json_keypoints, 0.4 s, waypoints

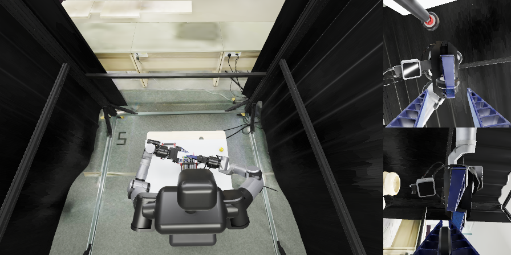R 327 18 292, 16 98 7, -15 -5 99, 10. L 324 20 300, -12 -93 -34, 97 -18 14, 55. Camera 40 -1 1440, 42 -1 -91, -2 -100 1
{"right": {"points": [307.0, -99.8, 283.7, 328.9, 19.0, 277.3, 324.3, 17.6, 307.2]}, "left": {"points": [338.4, 131.7, 340.2, 360.7, 13.1, 304.9, 287.7, 26.3, 294.2]}}

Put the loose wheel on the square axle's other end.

{"right": {"points": [307.1, -99.8, 283.8, 328.1, 18.8, 282.4, 325.1, 17.9, 302.1]}, "left": {"points": [338.6, 124.3, 336.2, 359.6, 5.2, 301.7, 286.5, 18.9, 291.5]}}
